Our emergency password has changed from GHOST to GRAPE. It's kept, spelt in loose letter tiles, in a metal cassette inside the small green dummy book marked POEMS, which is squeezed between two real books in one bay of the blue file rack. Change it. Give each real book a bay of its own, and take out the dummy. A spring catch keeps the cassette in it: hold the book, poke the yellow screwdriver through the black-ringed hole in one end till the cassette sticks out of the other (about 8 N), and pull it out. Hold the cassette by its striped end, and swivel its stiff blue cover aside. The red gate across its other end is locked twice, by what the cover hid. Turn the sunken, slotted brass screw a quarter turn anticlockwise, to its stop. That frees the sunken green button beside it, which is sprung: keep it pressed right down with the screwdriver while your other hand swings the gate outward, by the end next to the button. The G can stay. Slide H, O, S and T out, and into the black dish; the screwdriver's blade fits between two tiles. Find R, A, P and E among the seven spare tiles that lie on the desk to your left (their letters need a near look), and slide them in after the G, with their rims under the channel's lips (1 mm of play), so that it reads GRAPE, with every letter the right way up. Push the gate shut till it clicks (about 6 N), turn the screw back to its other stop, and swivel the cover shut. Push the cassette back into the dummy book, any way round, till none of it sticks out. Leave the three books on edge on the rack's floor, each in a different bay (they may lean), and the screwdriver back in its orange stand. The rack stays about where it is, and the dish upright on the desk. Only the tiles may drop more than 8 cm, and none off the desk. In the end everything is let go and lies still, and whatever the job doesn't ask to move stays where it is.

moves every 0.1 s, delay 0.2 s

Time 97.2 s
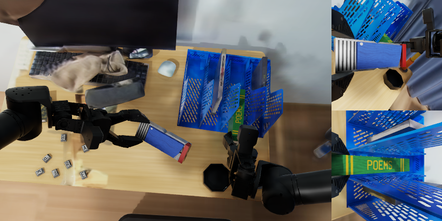C571 R562746316511576565599499485034e625656261 L486721312584553506465563431064e396640261

R500505506
R500504505
R500505503
R500506501
R500506500
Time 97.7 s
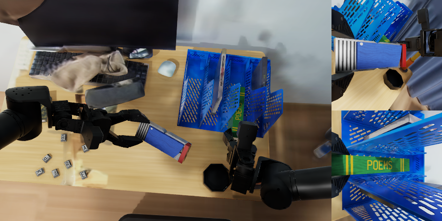C571 R563749319511576565599499485034e624657262 L486721312584553506465563431064e396640261

R499504500e496499504
Re497498503
hold
hold
R500501499500500500514
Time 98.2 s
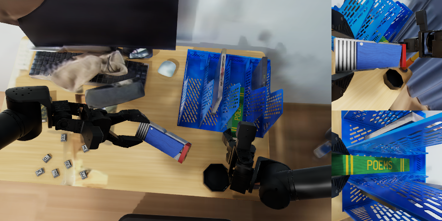C571 R562750319511576565599499485034e623657263 L486721312584553506465563431064e396640261

R500501499500500500509
R500501499500500500506
hold
R501500500
R501500500
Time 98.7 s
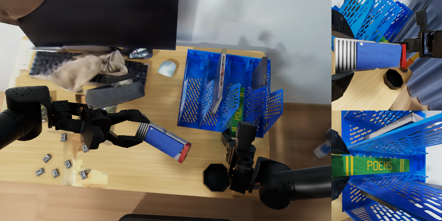C571 R562750319510575565599500485041e623656262 L486721312584553506465563431064e396640261

R500501499
R500492491
R499482483
R497472476
R496468472
R497481483
R499494495
R501500499
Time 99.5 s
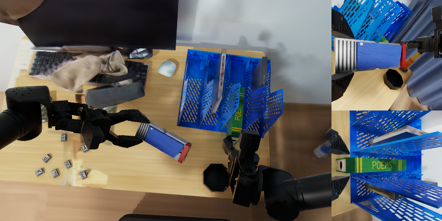C571 R561739310511575565599499485041e626654260 L486721312584553506465563431064e396640262

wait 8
L503504499498498500490e500500500
L508516496492492500490e501501502
L511535489483486502490e504503505
L508555475475483505490e506504508
L502568461471481509490e507505509
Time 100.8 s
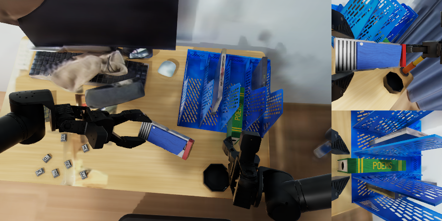C571 R561739309510575565599500485041e626653260 L488725312584554510472558423064e397640262

L493574446469481513490e506505508
L486568435471484514490e506505508
L483554437476489513490e505504507
L487533455484494509490e503503504
L495513479493498503490e502502502
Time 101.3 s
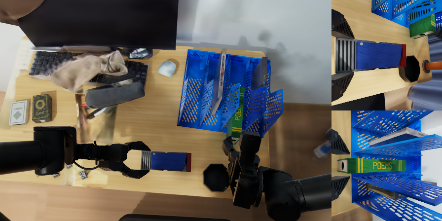C571 R561739309510575565599499485041e626653260 L484760289566575504498506400064e400642266

L499503494
L499501498
L499501498
L499501498
L499501498
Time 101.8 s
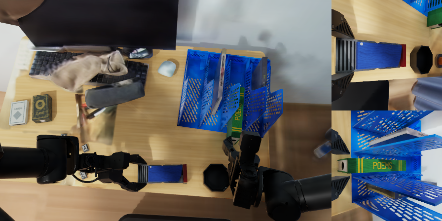C571 R561739309510575565599499485041e626653260 L483763284564577501500500400064e400643267

L499501498
L499501498
L499501498
L500501498
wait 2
L500501500
L500502500
L500502500
L501502500
L501502500
L500502501
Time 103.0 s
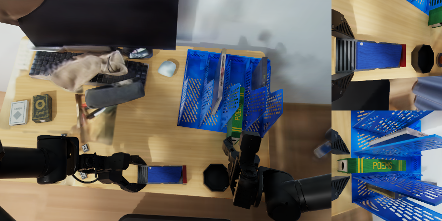C571 R561739309510575565599499485041e626653260 L483764283564577500500500400064e401643267

L500502501
hold
L501502501
L501503501
L500503500
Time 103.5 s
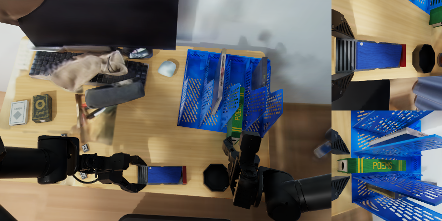C571 R561739309510575565599499485041e626653260 L483765283564577500500500400064e401644267

hold
L500502501
L500503501
L500500500
L500500500
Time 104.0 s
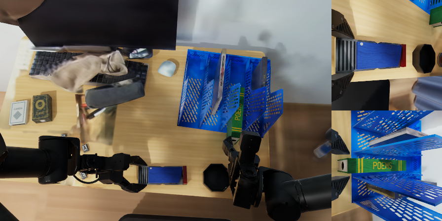C571 R561739309510575565599499485041e626653260 L483766283564577500500500400064e401645268

hold
hold
hold
R505492494495495499500
R509485488489490498500
R511476490490489498500
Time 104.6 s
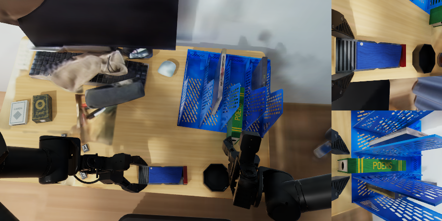C571 R561739308510577563599499486041e627652259 L484766283564577500500500400064e401645268

R511474492491489498500
R511475492490489498500
R511475493490489498500
R511475494491489498500
R512476494491489497500
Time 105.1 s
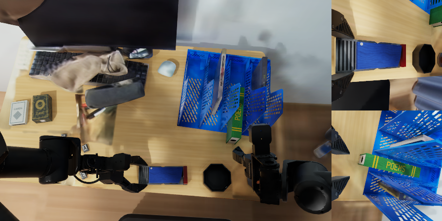C571 R566731299501590544599494509041e637637246 L484766283564577500500500400064e401645268

R513480492491489497500
R513483492491489498500
R514489489490490498500
R515493488490490498500
R514498486490490498500
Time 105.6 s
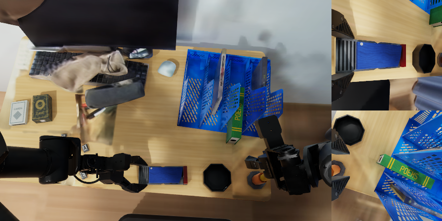C571 R572723291498597525595494532041e640630239 L484766283564577500500500400064e401645268

R513500488492492498500
R510501490493493498500
R505501495496496499500
R504501496497497499500
R505501494497497499500
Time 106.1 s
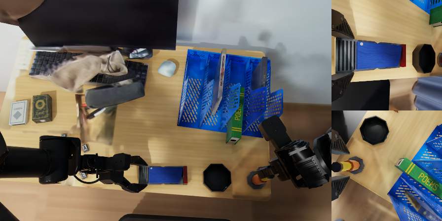C571 R578723284499600509588497547041e640627239 L484766283564577500500500400064e402645268

R505501495497497499500
R504500496497497500500
R504500497497497500500
R504500497497498499500
R503500497498498499500
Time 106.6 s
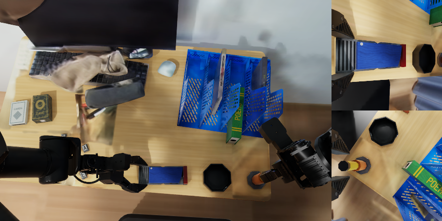C571 R581723280499600503585499552041e639627239 L484766283564577500500500400064e402645268

R502500497498498500500
hold
hold
hold
hold
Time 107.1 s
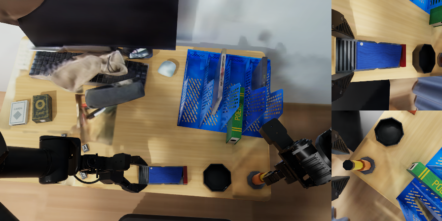C571 R582724279500600499584500554041e639626240 L484766283564577500500500400064e402645268

hold
R499509500
R499518500
R499528498
R499535497
R499530495
R500515495499500500460
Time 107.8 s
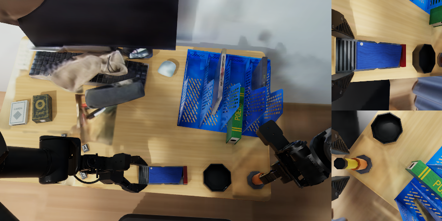C571 R582734280500600501584500555041e638629242 L484766283564577500500500400064e402645268

R500504498499500500460
R499500499500500500469
R500500499500500500479
R500500499500500500479
R500500499500500500478
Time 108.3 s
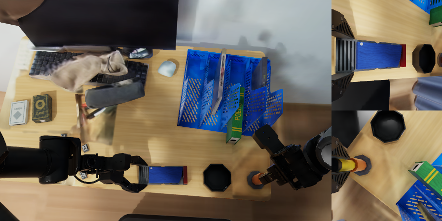C571 R582737279500600500584500555022e638631243 L484766283564577500500500400064e402645268

R500495500
R499490501
R499488502
R500487502
R500482502
R500478502
R500476503
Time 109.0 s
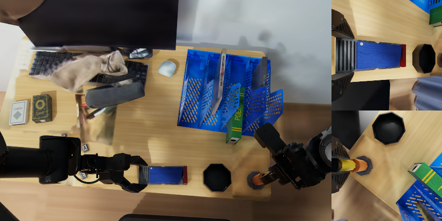C571 R582731279500600499583500555022e638629242 L484766283564577500500500400064e402645268

R500475503
R500475503
R500475503
R500475503
R500476503
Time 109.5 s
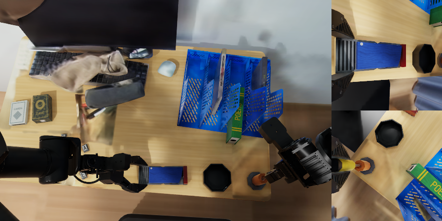C571 R582719279500600499583500555022e638624240 L484766283564577500500500400064e402645268

R501485503
R501495502
hold
hold
hold
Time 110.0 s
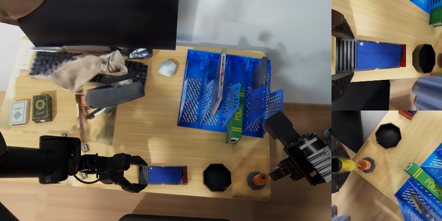C571 R582713280500600500583500555022e637621240 L484766283564577500500500400064e402645268

R489500499500493500490
R477500497500485500490
R472499496500481500490
R472500496500481500490
R472501497500481500490
R471502496500480500490
R471503496500480499490
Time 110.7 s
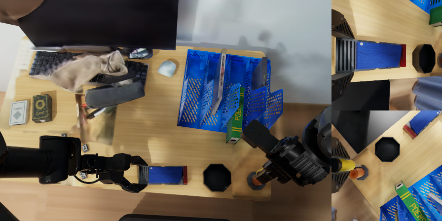C571 R569713279500600500563500577022e630618249 L484766283564577500500500400064e402645268

R472504495500481499490
R472507495500481500490
R472508495499481500490
R471509495499481500490e474498520
R471509496500481500490e473497519
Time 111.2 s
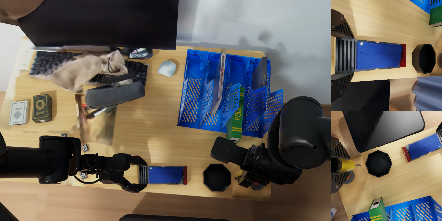C571 R556715277500600500536499593022e620617260 L484766283564577500500500400064e402645268

R472508496500481500490
R471508495499481500490
R471509495500481500490
R471509495500481501490e473501513
R471509494499481500490e473498511
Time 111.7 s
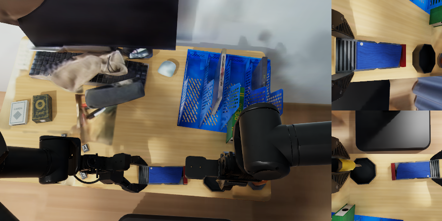C571 R540720277501600501500499600022e605618271 L484766283564577500500500400064e402645268

R473509495500481500490
R472509495500481500490
R471509493499481500490e473500508
R471509494499481500490e473498506
R474509496500482500490
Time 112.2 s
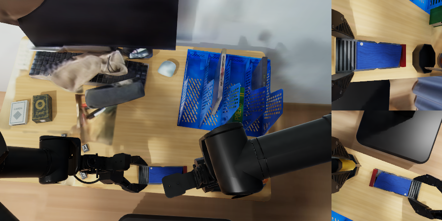C571 R525725275500600500465500594022e593620277 L484766283564577500500500400064e402645268

R476509495500483500490
R480508495500486499490
R485506497500489499490
R491503499500494500490
R493503500500495500490e497507503
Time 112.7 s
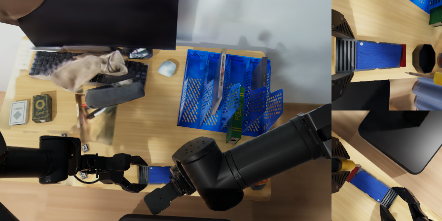C571 R514728273500600500441500580022e582620279 L484766283564577500500500400064e402645268

R492503500500494500490e496508503
R491503497500494500490
R492502498500495500490
R494503499500496500490
R494502500500496500490e498507502
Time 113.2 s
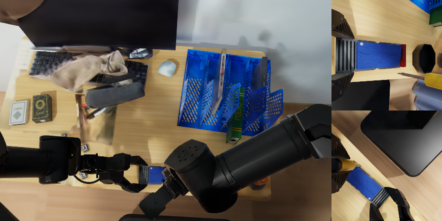C571 R510730273500600500433500574022e579621280 L484766283564577500500500400064e402645268

R494502499499496500490e498508503
R494502498499497500490
R497501499
hold
hold
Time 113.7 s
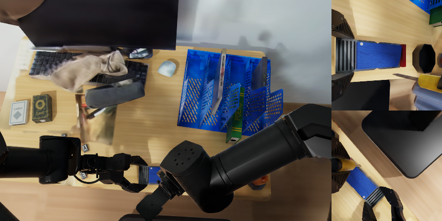C571 R507730273500600500429500571022e578622280 L484766283564577500500500400064e402645268

hold
R500504501
R501507502
R502509502
R502509502e504513503
R507506512e513509502
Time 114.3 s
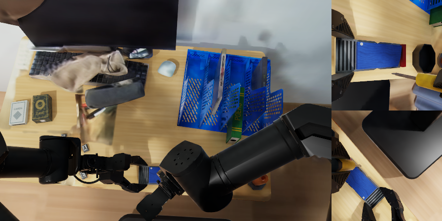C571 R508733273501600500429500571022e578623280 L484766283564577500500500400064e402645268

R512502520
R513500528
R511500531
R507500534
R504499535
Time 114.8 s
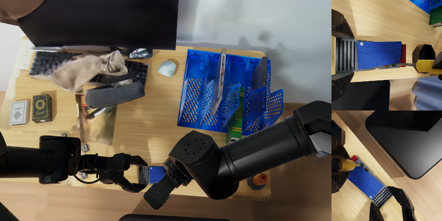C571 R512734282501600499428502570022e583625280 L484766283564577500500500400064e402645268

R499499535e505506501
R495499534e502509502
R489500530
R486499529
R482499527
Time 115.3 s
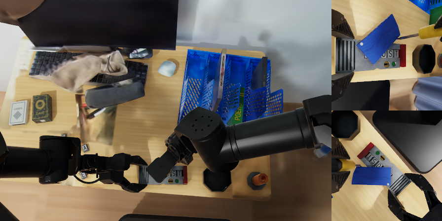C571 R513734296501600499429502570022e585626280 L484766283564577500500500400064e402645268

R480499525
R477500523
R475499521e483517504
R486497497e497512502
R497497473
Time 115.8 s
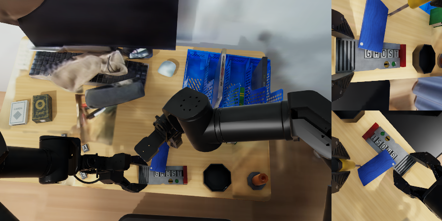C571 R503734310502600500429501570022e578629282 L484766283564577500500500400064e402645268

R502495463
R504495465
R505497466
R505498468e508505500
R502498480e507507501
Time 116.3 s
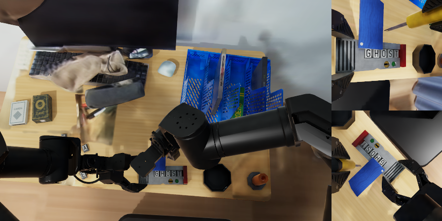C571 R504733295501600500429501571022e579631282 L484766283564577500500500400064e402645268

R501500483
R502502484
R501502483
R501501487
R501500489
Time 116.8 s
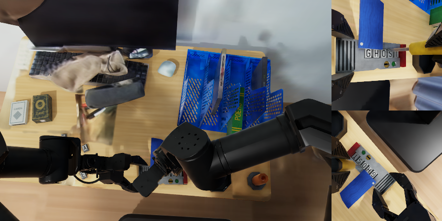C571 R505733286501600500429501571022e581633282 L484766283564577500500500400064e402645268

R500500491
R500501493e503509501
R500501493e503510501
R501501491
R500500493
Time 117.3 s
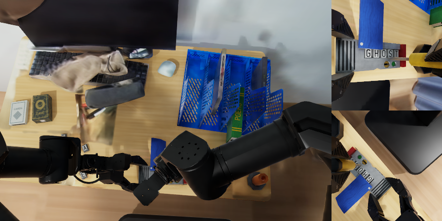C571 R506734282501600500429500571022e581635282 L484766283564577500500500400064e402645268

R500500496
R500500498
hold
hold
hold
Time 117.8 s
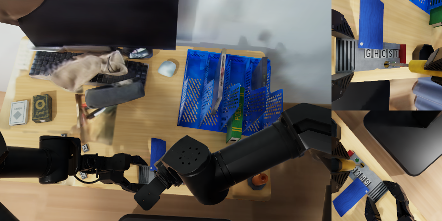C571 R506734279501600500429501570022e581637283 L484766283564577500500500400064e402645268

R500501500
R500505500
R500506500
R500506500
R500505499
R500505498
R500505497e501511500
R500505496e501511500
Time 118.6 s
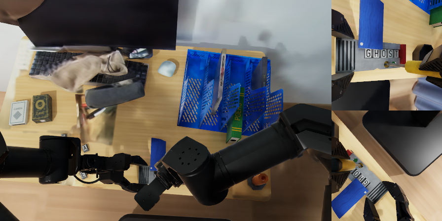C571 R506737279500600500429500571022e581639283 L484766283564577500500500400064e402645268

R500504498
R500502500
R500500500500491500490
R501500499500483500490
R503500501500480499490
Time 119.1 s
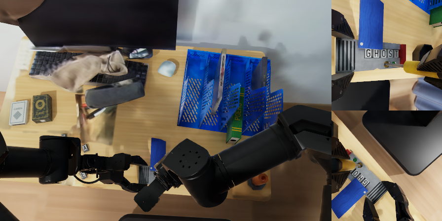C571 R505737279500600500428500569022e581640283 L484766283564577500500500400064e402645268

R503502501500480499490
R503504501500481499490e507495499
R503504502500481500490e507498499
R503503502500481500490
R503502502500481499490
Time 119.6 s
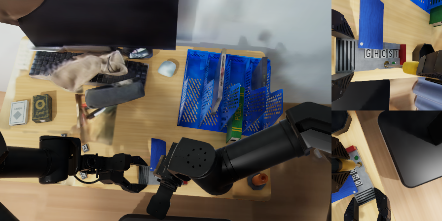C571 R505737278500600500408500538022e584634282 L483766283564577500500500400064e402645268

R503500502500481499490
R503500502501480499490
R503501502501480499490e502504500
R503502502500480499490e501508501
R502504501499481500490
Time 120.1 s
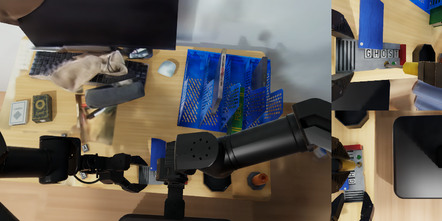C571 R505737278500600501400500498022e584632282 L484766284564577500500500400064e402645268

R502504501500481499490
R502504501500481499490
R502503501500480499490e495507502
R502501501500480500490e495509502
R502501501500481500490
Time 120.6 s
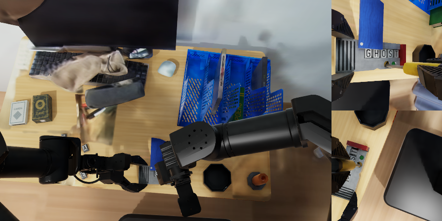C571 R505737278500600500406499466022e583633282 L484766284564577500500500400064e402645268

R501501502501481499490
R501501502501480499490
R501501502501480499490e490510502
R501501502500480499490e491513502
R501503502500480500490
